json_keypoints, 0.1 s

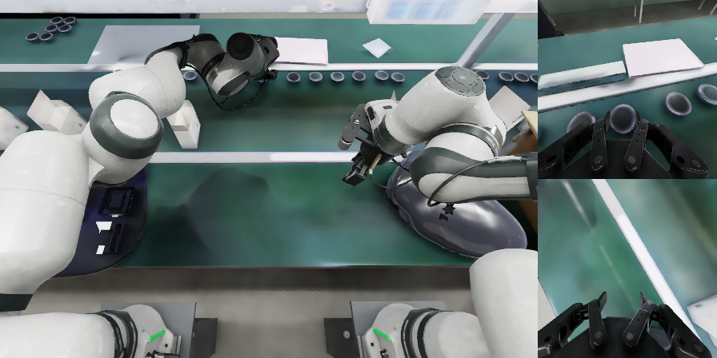R 404 -231 97, 11 18 -98, 86 -50 0, 70. L 870 23 24, 61 -14 -78, -23 -97 -1, 53. Camera 62 3 704, 46 -1 -89, -1 -100 0
{"right": {"points": [391.3, -252.7, 214.0, 365.0, -208.6, 96.6, 443.0, -254.1, 96.7]}, "left": {"points": [796.3, 39.7, 117.6, 861.2, -12.7, 23.9, 878.3, 58.7, 24.6]}}

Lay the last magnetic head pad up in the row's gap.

{"right": {"points": [391.2, -252.9, 214.0, 365.1, -209.0, 96.5, 442.6, -254.1, 96.6]}, "left": {"points": [795.6, 40.9, 113.6, 865.1, 7.4, 20.1, 872.7, 40.0, 20.1]}}
